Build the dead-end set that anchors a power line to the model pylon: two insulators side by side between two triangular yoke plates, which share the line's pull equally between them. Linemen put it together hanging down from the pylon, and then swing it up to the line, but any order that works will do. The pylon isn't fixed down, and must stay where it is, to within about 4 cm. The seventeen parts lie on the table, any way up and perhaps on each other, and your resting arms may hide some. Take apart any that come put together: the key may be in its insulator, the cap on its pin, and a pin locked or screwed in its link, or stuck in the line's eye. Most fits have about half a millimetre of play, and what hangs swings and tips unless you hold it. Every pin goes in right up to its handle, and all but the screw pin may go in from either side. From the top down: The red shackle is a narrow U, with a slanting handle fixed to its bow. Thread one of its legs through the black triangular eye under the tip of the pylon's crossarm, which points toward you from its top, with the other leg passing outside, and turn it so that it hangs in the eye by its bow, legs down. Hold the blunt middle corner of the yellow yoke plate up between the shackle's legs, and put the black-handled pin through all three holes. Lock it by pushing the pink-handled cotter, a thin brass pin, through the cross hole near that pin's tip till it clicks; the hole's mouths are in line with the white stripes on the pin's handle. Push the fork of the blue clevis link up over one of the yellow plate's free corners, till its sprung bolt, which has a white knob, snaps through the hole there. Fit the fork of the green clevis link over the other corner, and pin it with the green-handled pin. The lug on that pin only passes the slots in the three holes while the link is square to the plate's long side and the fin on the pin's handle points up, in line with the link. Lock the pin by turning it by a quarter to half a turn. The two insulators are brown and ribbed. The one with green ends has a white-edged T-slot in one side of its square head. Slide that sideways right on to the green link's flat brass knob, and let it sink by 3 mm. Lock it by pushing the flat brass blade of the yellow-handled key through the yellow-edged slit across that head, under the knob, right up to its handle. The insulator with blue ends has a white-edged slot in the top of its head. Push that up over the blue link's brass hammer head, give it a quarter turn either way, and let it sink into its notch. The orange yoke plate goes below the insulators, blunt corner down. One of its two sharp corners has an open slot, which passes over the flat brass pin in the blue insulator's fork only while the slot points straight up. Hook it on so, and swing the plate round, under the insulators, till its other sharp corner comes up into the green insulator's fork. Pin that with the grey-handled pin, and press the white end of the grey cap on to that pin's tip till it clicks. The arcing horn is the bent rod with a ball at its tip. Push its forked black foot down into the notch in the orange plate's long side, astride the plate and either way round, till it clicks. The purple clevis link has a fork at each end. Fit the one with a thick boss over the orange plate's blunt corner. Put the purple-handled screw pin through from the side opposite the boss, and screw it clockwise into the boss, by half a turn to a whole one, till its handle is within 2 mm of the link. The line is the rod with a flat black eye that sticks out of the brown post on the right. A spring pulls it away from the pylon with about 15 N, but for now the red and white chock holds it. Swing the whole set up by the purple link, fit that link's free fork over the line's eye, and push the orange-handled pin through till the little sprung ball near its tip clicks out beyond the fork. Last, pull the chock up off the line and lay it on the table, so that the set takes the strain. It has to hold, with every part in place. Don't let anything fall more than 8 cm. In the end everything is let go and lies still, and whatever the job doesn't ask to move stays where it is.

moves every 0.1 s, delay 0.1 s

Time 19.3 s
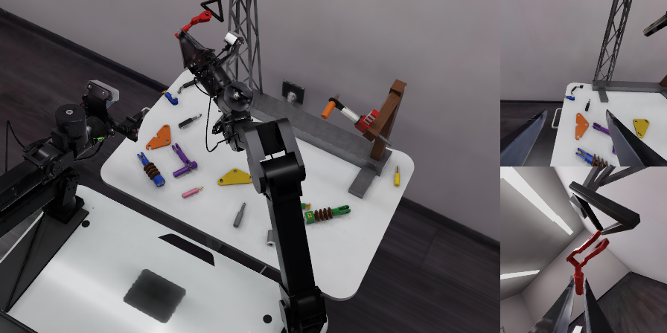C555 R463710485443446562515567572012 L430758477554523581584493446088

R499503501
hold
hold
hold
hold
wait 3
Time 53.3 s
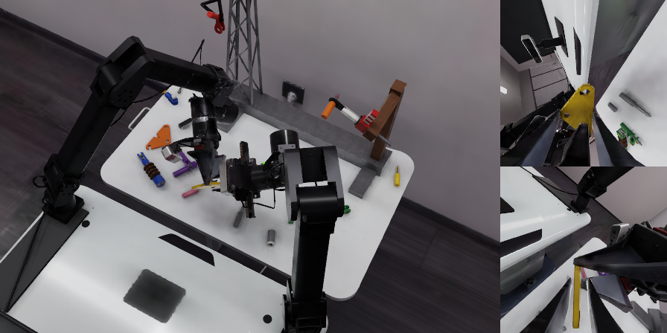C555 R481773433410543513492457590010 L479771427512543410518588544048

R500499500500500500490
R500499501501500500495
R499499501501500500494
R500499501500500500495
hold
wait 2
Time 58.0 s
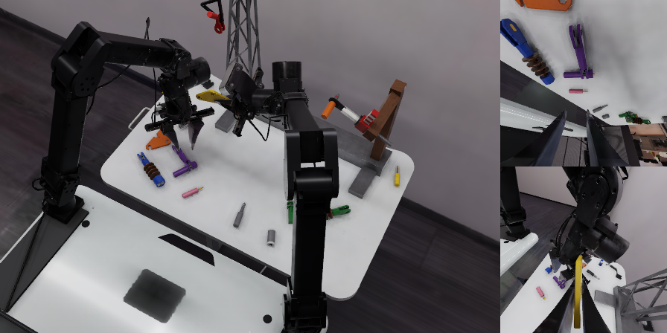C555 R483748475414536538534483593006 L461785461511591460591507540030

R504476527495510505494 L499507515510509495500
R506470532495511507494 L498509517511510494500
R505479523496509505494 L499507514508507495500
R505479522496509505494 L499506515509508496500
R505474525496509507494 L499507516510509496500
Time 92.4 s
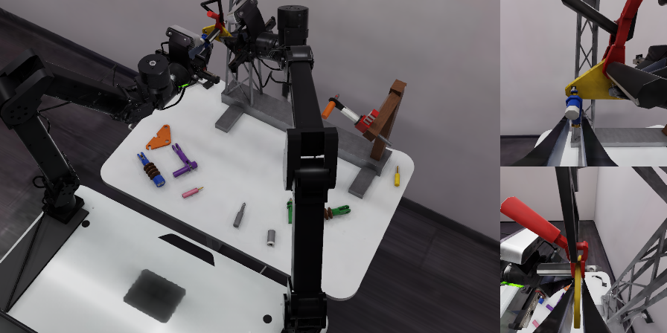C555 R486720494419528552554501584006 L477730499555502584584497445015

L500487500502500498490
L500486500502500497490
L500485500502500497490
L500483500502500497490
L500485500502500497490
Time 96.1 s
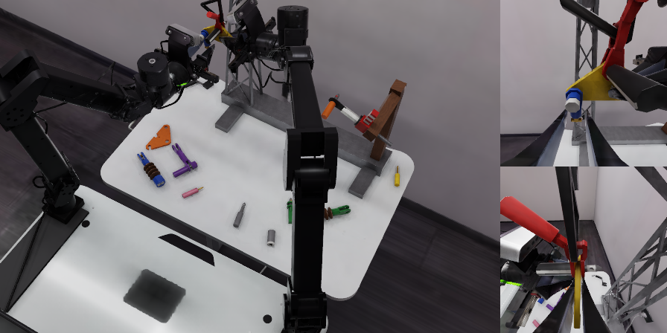C555 R486720494419528552554501584006 L477729499555503584584497445028

L492496488
L484497475
L486500479
L493511491500500509517
L497523497501502517517
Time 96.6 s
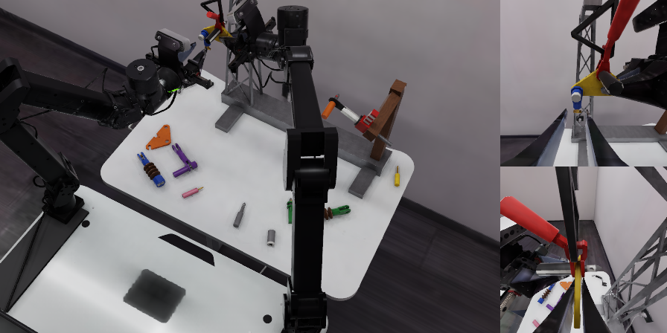C555 R486720494419528552554501584006 L473727492555501584584497445031

L498528496502504522510
L499528496502505523500
L498527496502505523500
L497528495502506523500
L496529494502506523500
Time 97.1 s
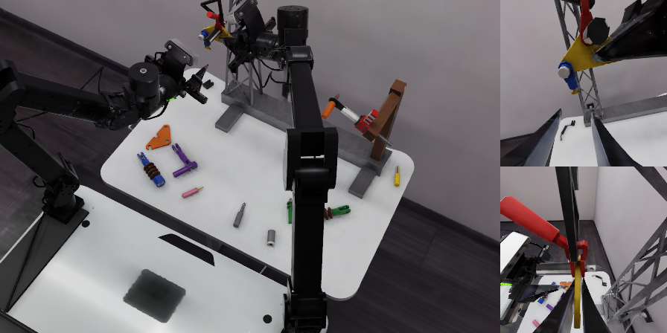C555 R486720494419528552554501584006 L471737491557515581578524441044

L496529494502507522500
L495530494502507522500
L494529493501508522500
L493529492501509522500
L492529491501509522500
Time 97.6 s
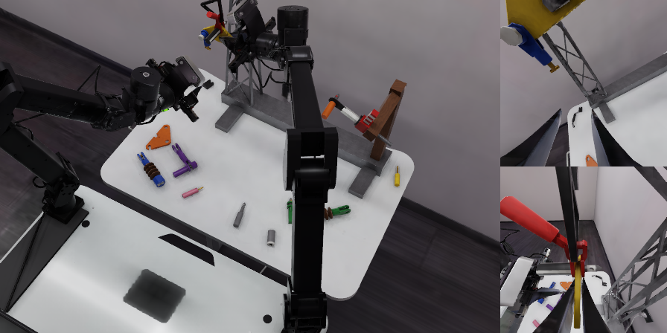C555 R486720494419528552554502584006 L468749488557532575557551435044

L491530490501509522500
L491530490501510521500
L489530489501510521500
L489529488500511521500
L488528487500511521500
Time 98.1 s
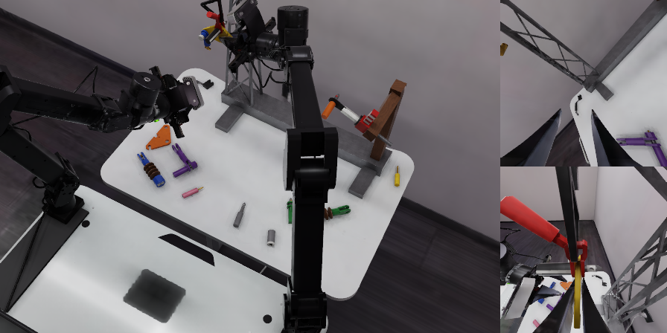C555 R487720494419528552554502584006 L464759485555547569531565431044

L487529487499512520500
L486530486499512520500
L485529485498513520500
L484528483498514519500
L483528482498514519500
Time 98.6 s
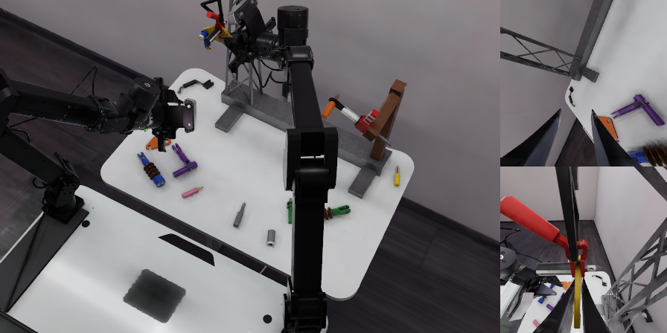C555 R487720494419528552554502584006 L458771479550564559495570428044

L483528481497514518500
L482527481497515518500
L481526480496516518500
L481526478496516518500
L480525477495516517500
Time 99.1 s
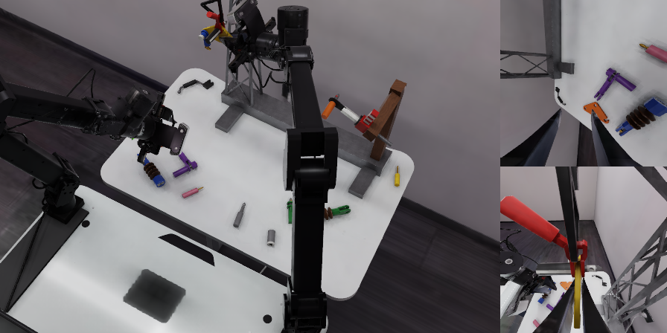C555 R487720494419528552554502584006 L450781472543577547462562432044

L479524476494516516500
L479522477494516514500
L481519478494514512500
L484516481495512510500
L490511486496508507500
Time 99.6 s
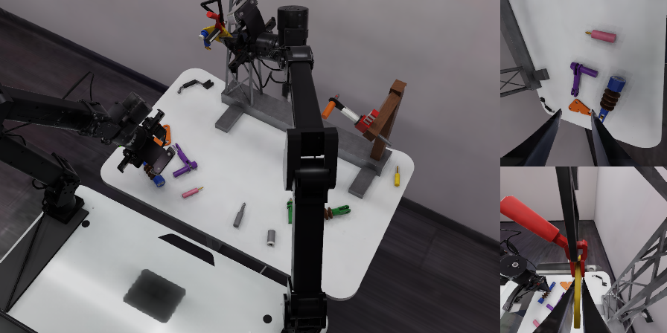C555 R487720494419528552554502584006 L443787464537586535439551439044

L491509488496506506500
L491509488495506505500
L490509488495506505500
L491508488496505504500
L491508488496505504500
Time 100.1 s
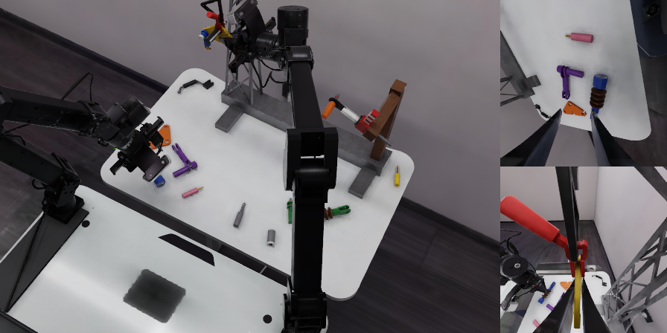C555 R487720494419528552554502584006 L440790461534589529430545444044

L492508488495505505500
L492508488495505505500
L493507490496503504500
L495505493497502502500
L496504494497501501500
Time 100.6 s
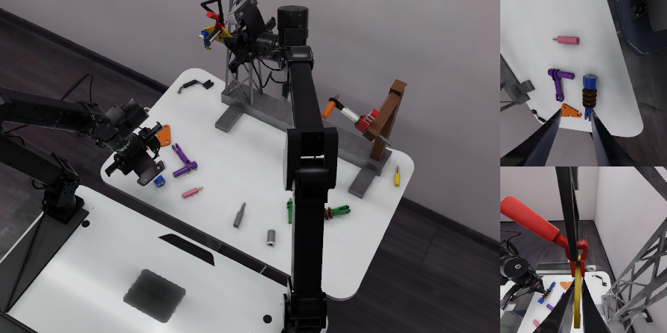C555 R487720494419528552554502584006 L438791459531591526425540447044

L496504494497501501500
L497504494497500501500
L497505494497500502500
L497504495497500501500
L498502496
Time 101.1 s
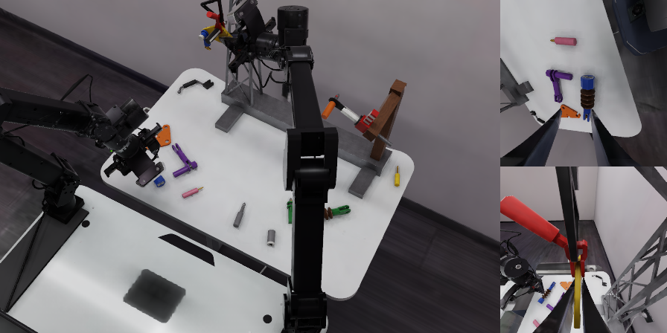C555 R487720494419528552554502584006 L437792458530592524424539447044

L499501498
hold
hold
L501511499
L502520498
L503518499
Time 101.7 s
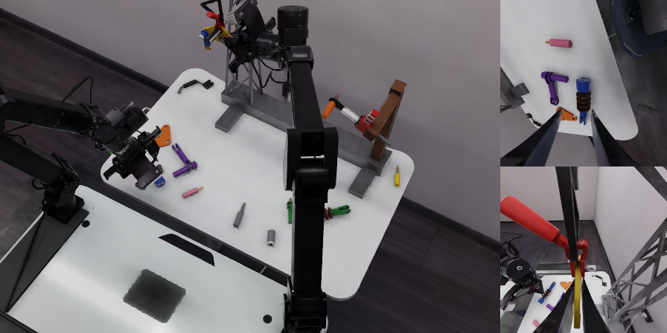C555 R487720494419528552554502584006 L437795457530593522424537446044

L505513502
L505511503
L504511503
L504509504
L503507504
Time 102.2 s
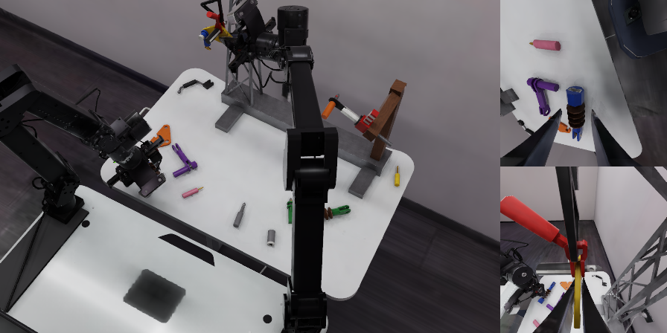C555 R487720494419528552554502584006 L438802456530593522424537446044

L502505503
L502505503
L502507503
L502507503
L501503502
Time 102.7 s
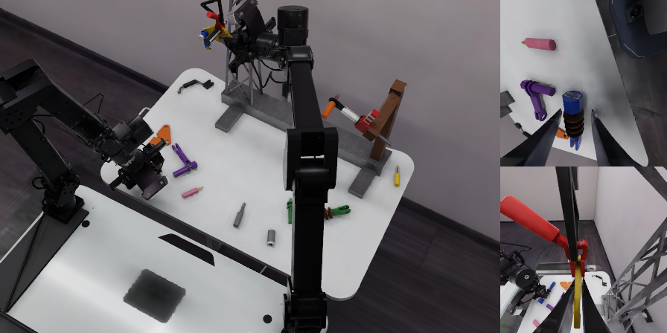C555 R487720494419528552554502584006 L439805457531593522425538446044

hold
L498502500
L498502500
L498501500500499501460
L498501500500499502460
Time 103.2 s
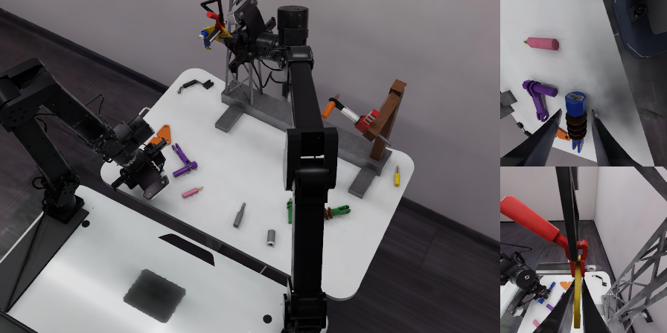C555 R487720494419528552554502584006 L439805457531592523425539447038

L499500500500500501468
L499500500500500501470
L499500500500500500470
L499500501500500500470
hold
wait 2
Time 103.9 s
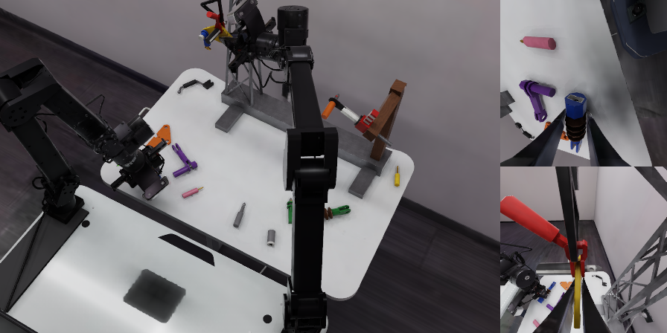C555 R487720494419528552554502584006 L439806457530592523425538446030

hold
L498486498
L496473496
L495465496
L494465496
L503474507502494498490
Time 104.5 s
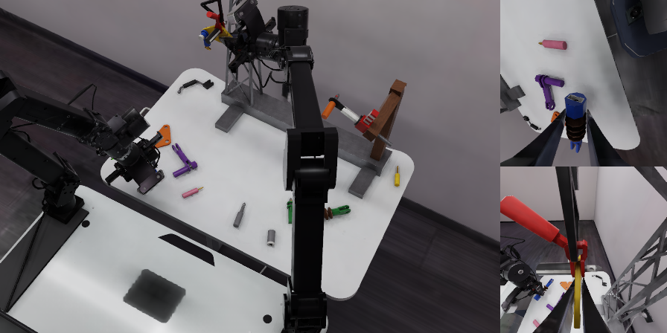C555 R487720494419528552554502584006 L437796456531592523425539447031

L514483519506489495490
L522485530509484491490
L528481535511482488490
L521484526509488490490
L521483524509488489490
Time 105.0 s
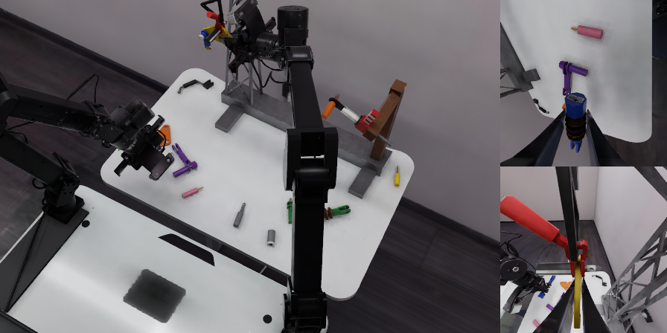C555 R487720494419528552554502584006 L442790464532588536438548438031

L523481526509485488490
L528476532510482484490
L528473533510482482490
L526473530510482481490
L526472528510483481490
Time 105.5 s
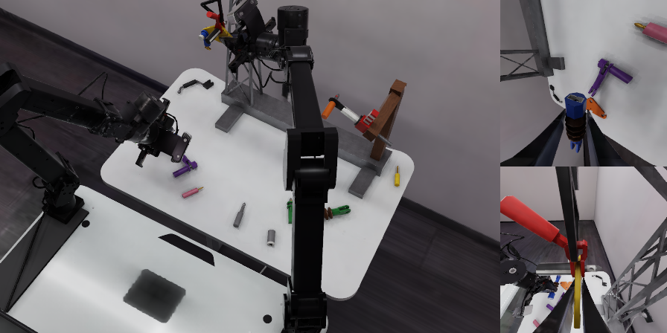C555 R487720494419528552554502584006 L451783475535577553462563433031

L525471527509483480490
L524470526509483480490
L523470524508483479490
L522470523508484478490
L520470521507484477490
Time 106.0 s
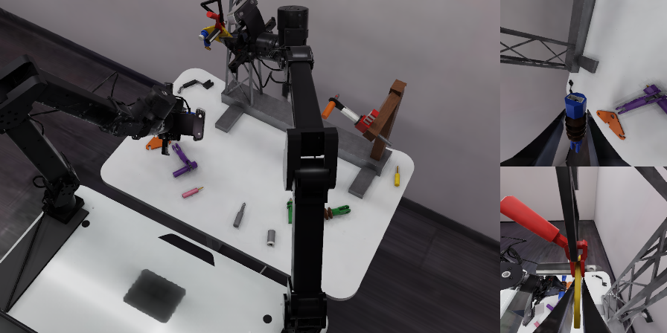C555 R487720494419528552554502584006 L460775485537562569495576435031

L519469520507485477490
L518469518507485476490
L517469517507486476490
L516470515506486476490
L515470514506486475490
